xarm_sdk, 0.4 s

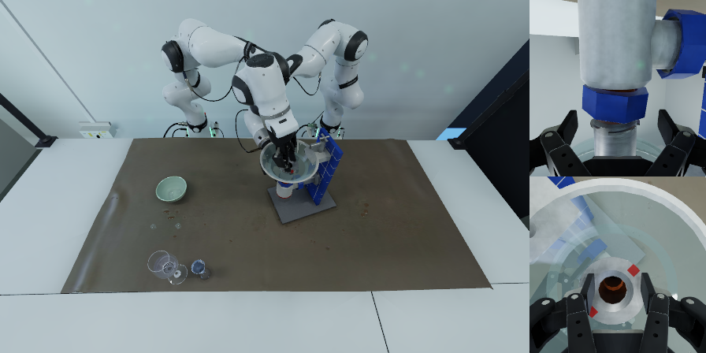R 577 74 309, 17 31 -93, 90 -44 2, 50. L 574 75 229, 89 42 -15, -43 90 0, 88. Camera 1044 -33 878, -59 3 -81, 2 100 2
right.set_servo_cartesian([577.5, 74.4, 309.1, 179.1, -21.0, 63.9])
right.set_gripper_position(486)
left.set_servo_cartesian([574.0, 75.1, 229.2, 179.4, 81.5, -155.3])
left.set_gripper_position(850)

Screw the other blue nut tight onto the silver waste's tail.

right.set_servo_cartesian([571.1, 70.3, 280.5, 179.9, -19.7, 63.7])
right.set_gripper_position(487)
left.set_servo_cartesian([575.7, 72.9, 228.2, 179.1, 81.6, -155.4])
left.set_gripper_position(811)
